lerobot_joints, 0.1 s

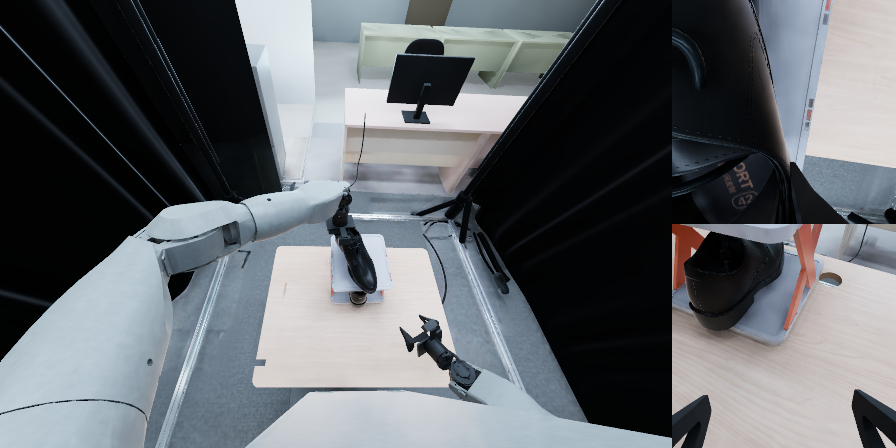R joints 27 -52 34 99 -32 13 -10, 316 -257 144, 78 37 -50, 44 -90 2, 88. L joints 67 21 -95 -66 -17 -33 72, 603 13 280, -18 -1 -98, -15 99 2, 6. Torso joints -87. Base. Head 0 52. Camera 160 55 995, 58 -3 -81, -1 -100 3
{"right_j1.pos": 26.7, "right_j2.pos": -52.3, "right_j3.pos": 34.3, "right_j4.pos": 99.0, "right_j5.pos": -32.3, "right_j6.pos": 12.6, "right_j7.pos": -10.4, "right_grip.pos": 98, "left_j1.pos": 66.8, "left_j2.pos": 20.5, "left_j3.pos": -95.3, "left_j4.pos": -65.9, "left_j5.pos": -17.1, "left_j6.pos": -33.2, "left_j7.pos": 72.4, "left_grip.pos": 6, "t1.pos": -87.2, "forward.pos": 0.0, "left.pos": 0.0, "turn_left.pos": 0.0, "pan.pos": 0.1, "tilt.pos": 52.4}

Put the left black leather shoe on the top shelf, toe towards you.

{"right_j1.pos": 26.7, "right_j2.pos": -52.3, "right_j3.pos": 34.3, "right_j4.pos": 99.0, "right_j5.pos": -32.3, "right_j6.pos": 12.6, "right_j7.pos": -10.4, "right_grip.pos": 100, "left_j1.pos": 66.0, "left_j2.pos": 17.6, "left_j3.pos": -91.5, "left_j4.pos": -61.8, "left_j5.pos": -21.6, "left_j6.pos": -41.8, "left_j7.pos": 73.1, "left_grip.pos": 0, "t1.pos": -87.2, "forward.pos": -0.1, "left.pos": 0.0, "turn_left.pos": 0.0, "pan.pos": 0.0, "tilt.pos": 52.4}
